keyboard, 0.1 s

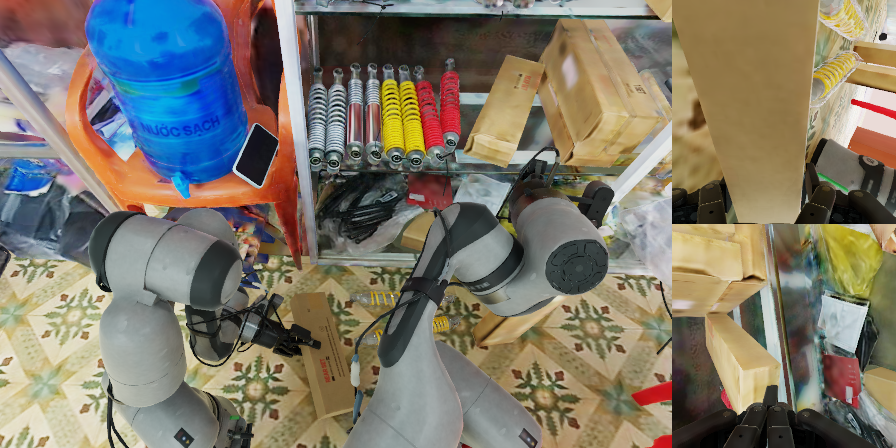R 360 582 492, 24 53 82, -16 85 -50, 0. L -74 1082 301, 87 45 -20, 48 -87 14, 61. Camera 1143, -1 83 56, 100 1 0

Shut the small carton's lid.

R> x1 L> f1 z20
